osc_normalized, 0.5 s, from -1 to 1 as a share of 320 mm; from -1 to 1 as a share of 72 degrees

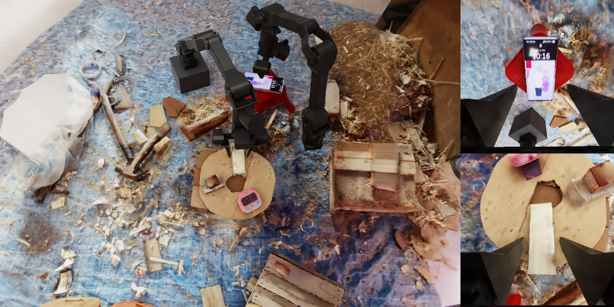R 253 173 178, 33 23 -92, 70 -71 7, 57. L -99 8 209, 0 0 -100, 90 44 0, 85. Camera 706 525 1141, -39 -33 -86, -65 76 0

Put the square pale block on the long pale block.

[-0.017, -0.036, 0.078, 0.000, 0.000, 0.000, -0.33, 0.000, 0.000, 0.000, 0.000, 0.000, 0.000, -1.00]
